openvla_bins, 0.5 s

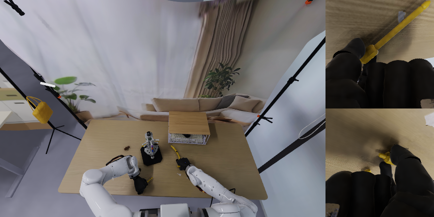R 141 489 1257, -50 60 62, 5 74 -67, 13, tips 6 -133 204, 13 -148 193, -20 -127 106, -7 -125 94, 13 -116 90. L -165 612 1142, -10 63 77, 66 62 -42, 12, tips -9 142 203, 6 156 194, -19 130 105, -5 128 94, 12 123 87. Camera 1270, 1 -67 -74

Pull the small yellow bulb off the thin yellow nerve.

133 128 127 128 128 128 66 125 131 130 127 123 131 128 128 128 128 128 128 128 128 128 131 123 129 128 128 128 69 125 125 129 126 133 131 128 128 128 128 128 128 128 128 128
